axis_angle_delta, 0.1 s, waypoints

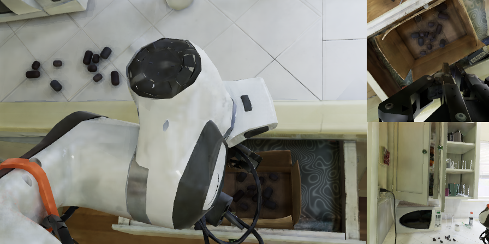R 372 -269 21, -1 0 -100, 81 59 -1, 12. Camera 174 -311 711, 38 11 -92, -35 -90 -26

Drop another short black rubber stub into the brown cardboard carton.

position: -2.2 0.5 -7.4; rotation: -0.11 -0.23 0.97 2.5; gripper: 0.0
